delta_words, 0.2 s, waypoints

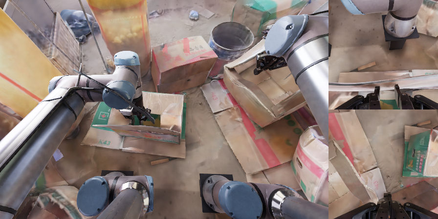R 378 440 378, -14 98 15, -99 -15 6, 0. L -137 599 212, -5 93 -35, -99 0 14, 30. Camera 945, -1 91 42, 100 1 0

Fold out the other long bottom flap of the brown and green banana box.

R right 0 close 1 L right 5 up 17 away 17 cw 1 open 40
